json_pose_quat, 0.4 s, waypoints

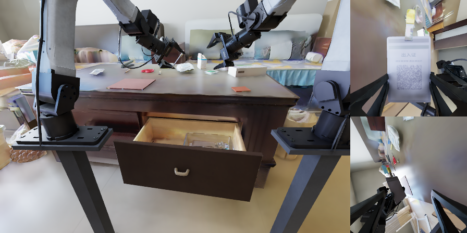R 427 -108 131, 60 62 -51, -41 -30 -86, 93. L 451 50 121, 41 -73 -54, -7 -62 79, 78. Camera -315 8 225, 89 7 -46, 6 -100 -3
{"right": {"position": [0.427, -0.108, 0.131], "rotation": [0.468, -0.788, 0.363, -0.168], "gripper": 0.093}, "left": {"position": [0.451, 0.050, 0.121], "rotation": [0.434, 0.875, 0.062, 0.205], "gripper": 0.078}}

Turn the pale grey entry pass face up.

{"right": {"position": [0.408, -0.148, 0.112], "rotation": [0.283, -0.814, 0.478, -0.171], "gripper": 0.092}, "left": {"position": [0.446, 0.062, 0.092], "rotation": [0.248, 0.946, 0.011, 0.206], "gripper": 0.074}}
